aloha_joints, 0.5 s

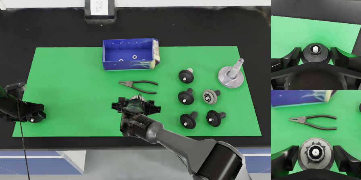R joints 52 118 -84 -45 48 -96, 384 -3 82, 63 -7 -77, -10 -99 1, 65. L joints 22 111 -71 -15 57 26, 343 386 43, 8 -21 -98, -7 97 -21, 64. Camera -2 -5 849, 50 1 -87, 0 -100 -1
[0.390, 1.941, -1.238, -0.260, 0.997, 0.450, 0.75, 0.911, 2.054, -1.474, -0.783, 0.843, -1.670, 0.76]

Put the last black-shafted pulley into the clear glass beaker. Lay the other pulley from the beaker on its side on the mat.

[0.293, 1.930, -1.321, -0.430, 1.075, 0.149, 0.27, 0.882, 1.952, -1.647, -0.616, 1.026, -1.868, 0.28]
